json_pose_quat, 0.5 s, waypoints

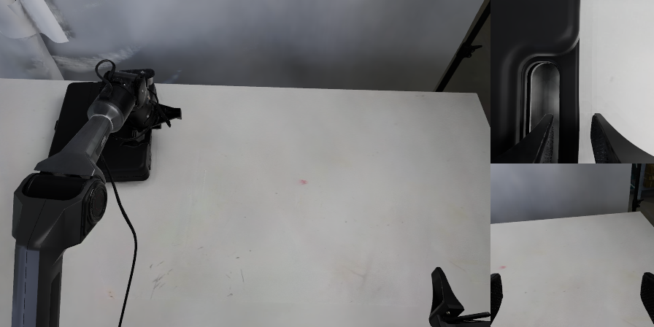R 180 -294 198, 98 -1 -22, -3 -100 -9, 100. L 588 262 41, 40 4 -92, 7 -100 -1, 24. Camera 7 30 747, 56 1 -83, 1 -100 0
{"right": {"position": [0.180, -0.294, 0.198], "rotation": [0.026, -0.779, 0.038, -0.626], "gripper": 0.100}, "left": {"position": [0.588, 0.262, 0.041], "rotation": [0.012, -0.979, -0.036, -0.202], "gripper": 0.024}}

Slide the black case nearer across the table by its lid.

{"left": {"position": [0.593, 0.264, 0.031], "rotation": [0.009, -0.979, -0.037, -0.201], "gripper": 0.000}}
